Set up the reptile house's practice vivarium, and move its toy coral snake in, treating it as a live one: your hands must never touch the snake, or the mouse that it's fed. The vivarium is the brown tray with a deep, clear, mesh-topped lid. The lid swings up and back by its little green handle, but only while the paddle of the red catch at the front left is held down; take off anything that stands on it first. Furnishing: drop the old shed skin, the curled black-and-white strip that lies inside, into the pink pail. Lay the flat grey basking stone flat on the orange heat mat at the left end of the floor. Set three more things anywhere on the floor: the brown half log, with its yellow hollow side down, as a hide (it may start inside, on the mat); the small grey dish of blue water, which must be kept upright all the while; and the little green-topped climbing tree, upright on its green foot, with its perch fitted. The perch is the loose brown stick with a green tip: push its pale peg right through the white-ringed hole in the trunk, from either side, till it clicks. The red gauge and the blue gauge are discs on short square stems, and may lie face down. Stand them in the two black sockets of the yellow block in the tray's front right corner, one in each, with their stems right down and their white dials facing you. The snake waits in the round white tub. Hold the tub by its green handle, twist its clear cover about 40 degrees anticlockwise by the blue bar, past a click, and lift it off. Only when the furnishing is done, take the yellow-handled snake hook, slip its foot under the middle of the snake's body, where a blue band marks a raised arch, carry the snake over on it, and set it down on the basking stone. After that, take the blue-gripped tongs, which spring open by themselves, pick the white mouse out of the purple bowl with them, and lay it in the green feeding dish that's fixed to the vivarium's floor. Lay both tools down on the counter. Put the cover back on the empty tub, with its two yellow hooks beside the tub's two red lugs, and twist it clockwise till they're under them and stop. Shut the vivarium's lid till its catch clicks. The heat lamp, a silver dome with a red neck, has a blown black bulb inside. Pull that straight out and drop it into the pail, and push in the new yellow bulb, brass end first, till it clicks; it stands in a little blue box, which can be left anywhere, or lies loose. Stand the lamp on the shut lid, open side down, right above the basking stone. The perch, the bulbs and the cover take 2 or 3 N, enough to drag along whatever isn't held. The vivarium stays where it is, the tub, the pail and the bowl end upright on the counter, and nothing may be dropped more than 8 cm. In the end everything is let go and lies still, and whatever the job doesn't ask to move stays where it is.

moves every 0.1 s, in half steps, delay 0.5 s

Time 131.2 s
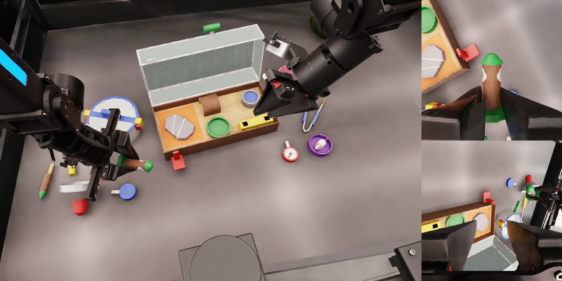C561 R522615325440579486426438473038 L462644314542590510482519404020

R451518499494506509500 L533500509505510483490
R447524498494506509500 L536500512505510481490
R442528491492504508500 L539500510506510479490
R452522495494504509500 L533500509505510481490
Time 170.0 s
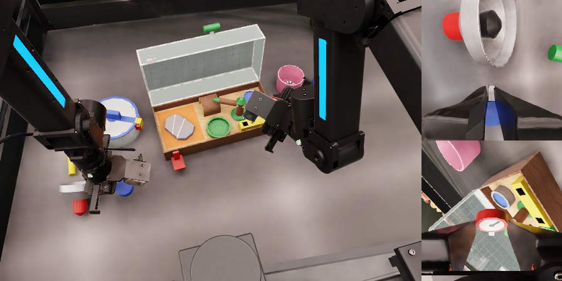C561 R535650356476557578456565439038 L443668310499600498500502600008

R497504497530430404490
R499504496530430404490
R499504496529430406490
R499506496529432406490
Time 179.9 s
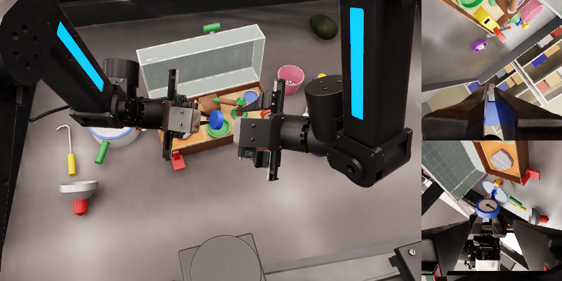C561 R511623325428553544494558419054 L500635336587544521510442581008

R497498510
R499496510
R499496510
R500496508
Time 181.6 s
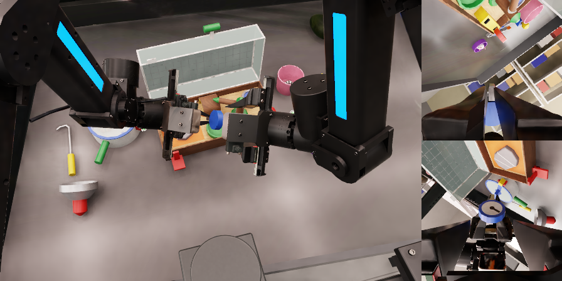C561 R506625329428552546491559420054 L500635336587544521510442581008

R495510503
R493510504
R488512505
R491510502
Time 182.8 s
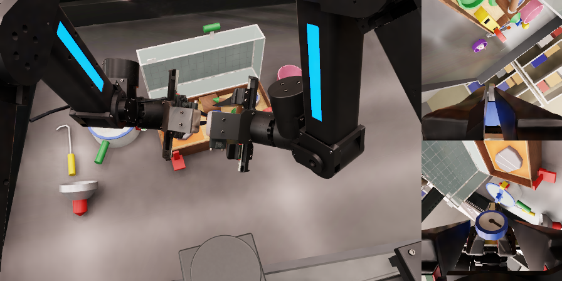C561 R501630332428552547490559420047 L500635336587544521510442581008

hold
hold
hold
hold
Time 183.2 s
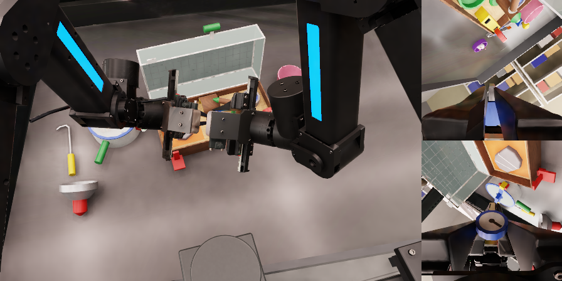C561 R501630332428552547490558419038 L500635336587544520510442581008

L500500500502500501517
L500500500502500501517
L499498502502500501514
R497494503
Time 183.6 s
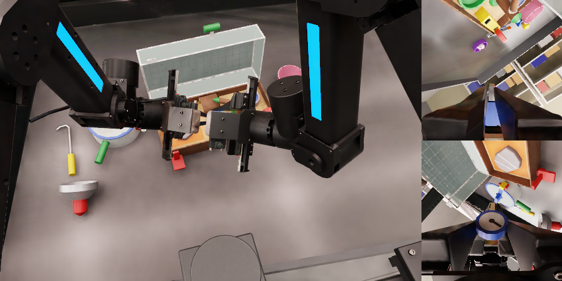C561 R501630332428552546490558419038 L500635336587544520510442581008

R497494503
R498494501
R499496502
L483492495
L465484491
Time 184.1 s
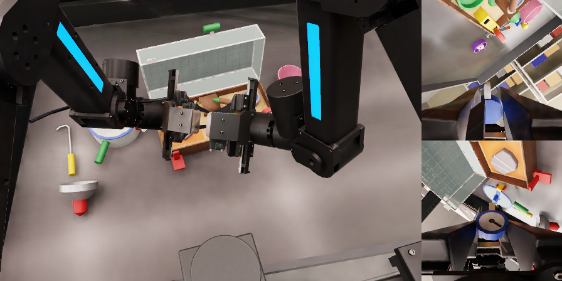C561 R501631332429554545491557418038 L500635336587544521510442581023

R506506508492512500490 L451478489
R514514516484526500490 L451476489
R520520520478534498490 L472486490
R518522519475534500490 L491494494
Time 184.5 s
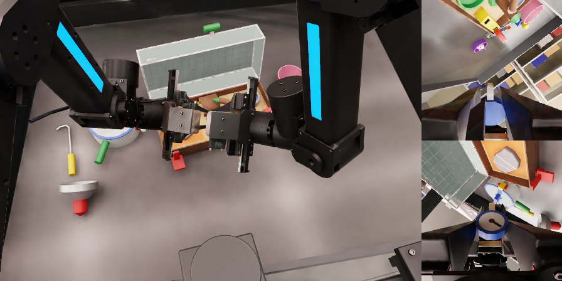C561 R501630332428553546490558419038 L500635336587544521510442581024

R518522519473534499490 L502498494
R520522520473536499490 L503498497
R520522520473536499490
R520522518473536499490
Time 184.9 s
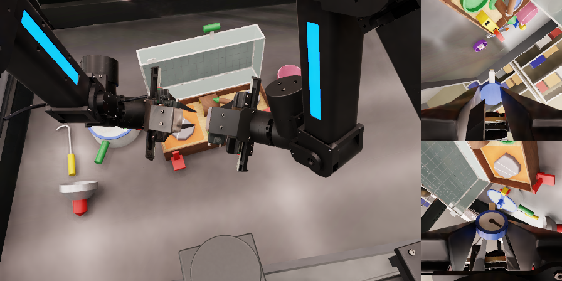C561 R503632334433555550482553417038 L492631335587544522510442581024

R520522518473534499490
R520522518475536500490
R522522518475536500490
R522522518473536499490
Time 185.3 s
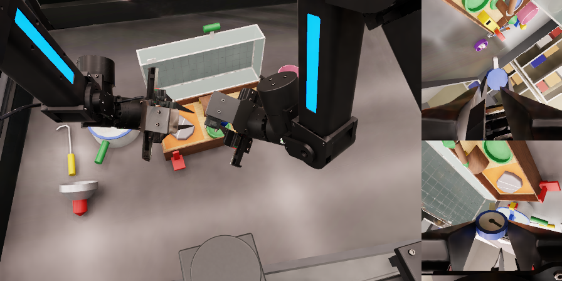C561 R505635337443562554467542416038 L491631334587545521510442581024

R522520518473536499490
R522522518473536499490
R524522517474536497490
R524522517476536498490
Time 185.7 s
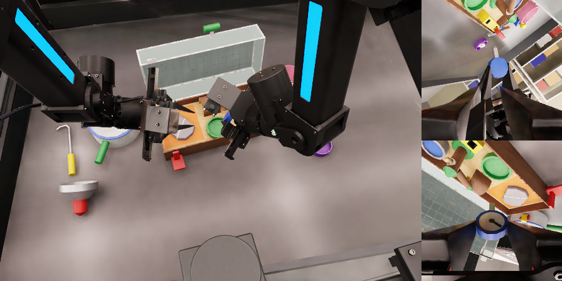C561 R509639341457572554447528420038 L491631334587544521510442581024

R524522517476536498490
R523520516474536497490
R525524515474536497490
R526526511472536497490
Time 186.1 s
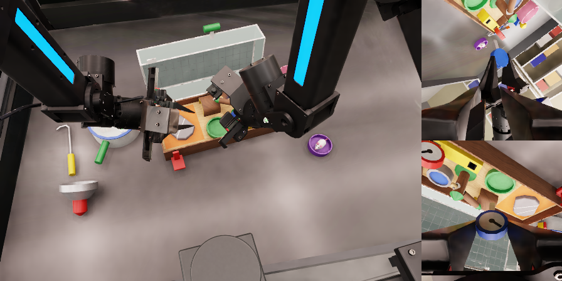C561 R512642344466579551432517428038 L491631334587544521510442581024

R527528509472536497490
R525526509474536497490
R522528504478528496490
R516528500484518498490
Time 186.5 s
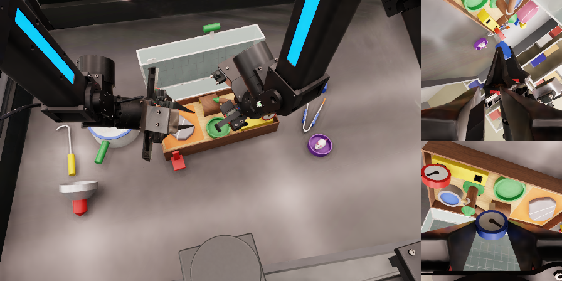C561 R515646349478587544416506445038 L491631334587544521510442581024

R513524499490512497490
R507520498494506498490
R502518499
R502518499
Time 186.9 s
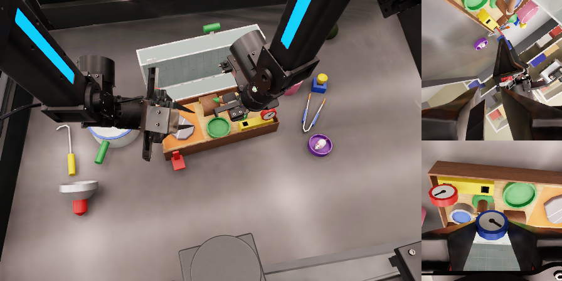C561 R518649352486593535407500462038 L491631334587544521510442581024

R502518499
R502514501
R501508502
R501502502
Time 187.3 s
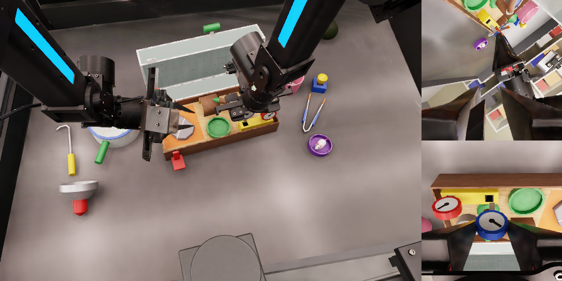C561 R520653352489595530404499471038 L491631334587544521510442581024

hold
hold
hold
R501504502
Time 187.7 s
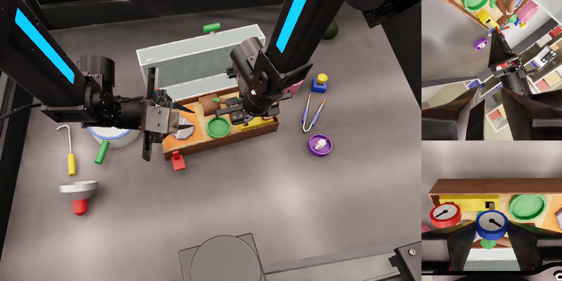C561 R521656351490595529404499471038 L491631334587544521510442581024

R501506504
R501504502
hold
R502504499
R501506498
R501510498
R500510500
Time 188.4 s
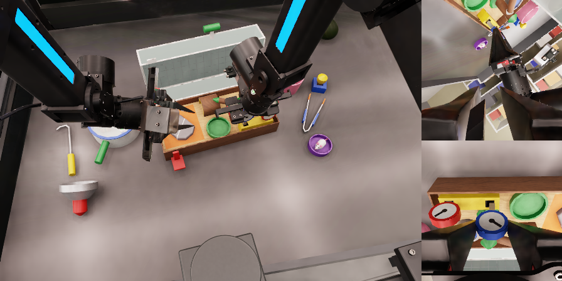C561 R521657352490595529404498471038 L491631334587544521510442581024

R500510500
R499510498
R498512499
R498514499
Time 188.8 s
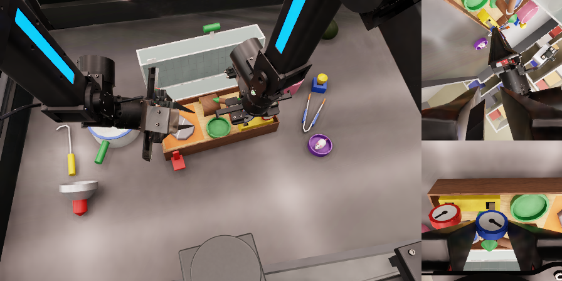C561 R521657352490595529404499471038 L491631334587544521510442581024

R498516499
R498514501
R498508499
R498506499
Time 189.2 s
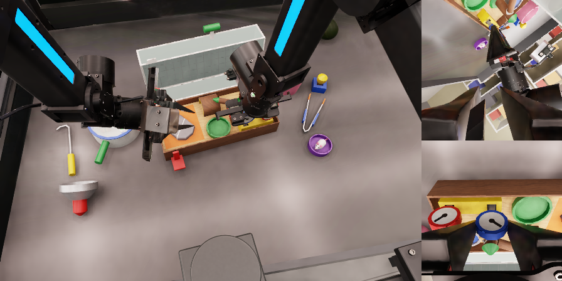C561 R521659352491595529404499472038 L491631334587544521510442581024

R498504499
R498504499
R499506498
R498504499
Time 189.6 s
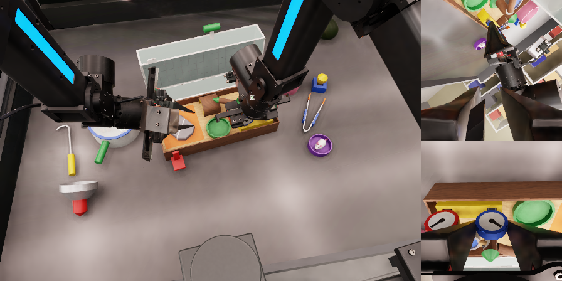C561 R521661353491595529404499472038 L491631334587544521510442581024

R498504499
R498504499
R498504499
R498504499
R498504499
R498504499
R498504499
R498504499 L480510499492486500515
R498504499 L461520498484472498515
R498504499501498498514 L446528500480462497509
R498504499501498498511 L443530503482458497500
R499492496500498500509 L446534502480458499500
R500474494 L446532502480458499500
R500454492 L446532502480458499500
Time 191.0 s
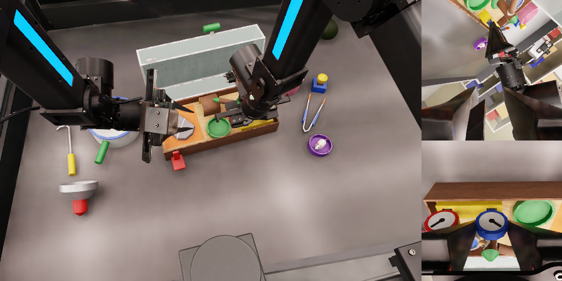C561 R521661353491595529404499472038 L490631333587544523506444583033

R500442494 L444532500480458497500
R502462494 L444532500480458497500
R501484496 L444532500482458497500
R502498494 L444532500482458499500
